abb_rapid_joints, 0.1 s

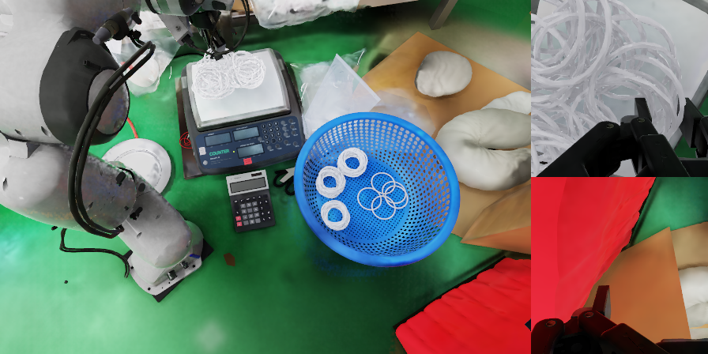R joints -4 -63 -6 -160 -3 126 -9, 348 -361 399, 48 -2 -88, -1 100 -3, 89. L joints 2 -8 31 -131 0 126 44, 425 576 253, 6 -4 -100, 21 98 -2, 30. Camera 55 3 963, 26 27 -93, 71 -71 0
T_ROB_R: MoveAbsJ [-4.1,-63.0,-5.8,-160.1,-3.3,125.8,-9.1], vmax, fine, tool0;
T_ROB_R: g_MoveTo 88.8;
T_ROB_L: MoveAbsJ [2.5,-7.9,30.9,-131.0,0.4,125.9,43.6], vmax, fine, tool0;
T_ROB_L: g_MoveTo 30.2;

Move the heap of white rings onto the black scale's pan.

T_ROB_L: MoveAbsJ [2.0,1.6,30.7,-127.7,-3.6,131.4,38.5], vmax, fine, tool0;
T_ROB_L: g_MoveTo 0.0;
